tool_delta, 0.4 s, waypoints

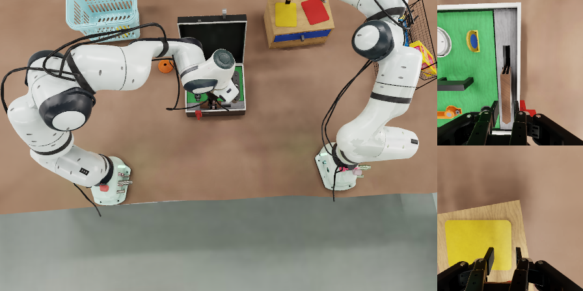R 313 1050 915, 1 100 -6, 4 6 100, 37. L -46 1074 417, -16 99 0, 4 0 -100, 28. Camera 1217, -1 98 20, 100 1 0

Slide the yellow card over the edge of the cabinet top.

R501503526498501500499 L499501501500500500501
